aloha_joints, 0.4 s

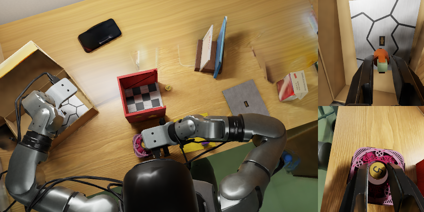R joints -57 -49 61 -35 47 38 25, 161 38 70, -12 77 -63, 99 15 0, 19. L joints -74 75 -62 1 -9 62 -71, 293 276 78, 10 4 -99, -79 -60 -10, 17. Camera 97 10 942, 19 -3 -98, -15 -99 0
[-1.299, 1.316, -1.084, 0.013, -0.164, 1.076, -1.242, 0.21, -0.988, -0.847, 1.068, -0.604, 0.812, 0.670, 0.445, 0.23]

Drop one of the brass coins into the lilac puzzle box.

[-1.299, 1.316, -1.084, 0.013, -0.164, 1.076, -1.242, 0.00, -0.996, -0.845, 1.067, -0.598, 0.815, 0.669, 0.454, 0.46]
